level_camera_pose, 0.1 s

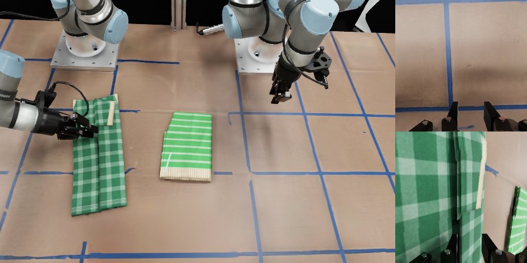R -292 772 430, 75 64 15, 63 -77 13, 30. L 293 659 519, 0 100 0, 0 0 -100, 32. Camera 810, 6 86 50, 100 -7 0
R427693358575564515563423513030 L573665380500600500500500400032

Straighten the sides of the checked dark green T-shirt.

R426689357575564515563423513032
